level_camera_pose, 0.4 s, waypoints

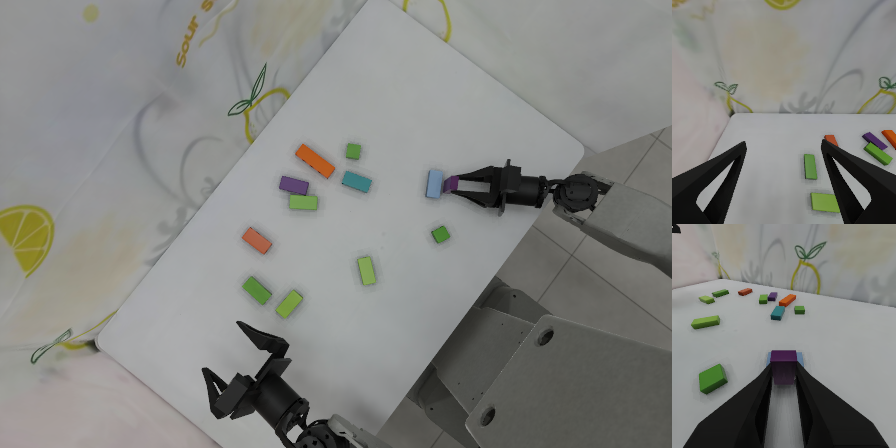R 250 793 135, -95 29 14, 14 0 99, 26. L -175 648 -157, -75 35 56, 60 1 80, 89. Camera 839, 0 100 7, 100 0 0
R563698284405529514514500599026 L456662211425535556560501580089

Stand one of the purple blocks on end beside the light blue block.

R563699284405529514515500599000 L457663211
